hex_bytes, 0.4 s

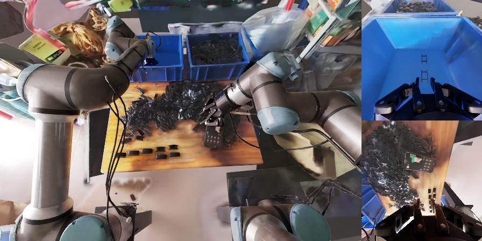R 99 567 300, -47 89 -2, 4 0 -100, 35. L -137 741 759, 53 85 2, 3 0 -100, 38. Camera 768, 2 89 46, 100 -2 0

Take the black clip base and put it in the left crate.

8008008008008008009B9989805586800800800908
